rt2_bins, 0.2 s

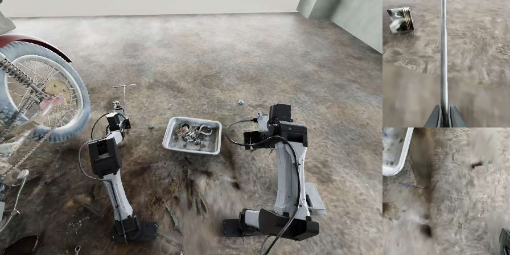R 276 -294 310, 46 0 -89, 3 -100 1, 98. L 620 416 90, 88 13 -45, 15 -99 1, 7. Camera -101 -7 892, 62 -2 -78, -3 -100 -1

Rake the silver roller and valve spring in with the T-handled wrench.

0 128 128 128 128 128 128 0 150 138 129 130 125 132 255
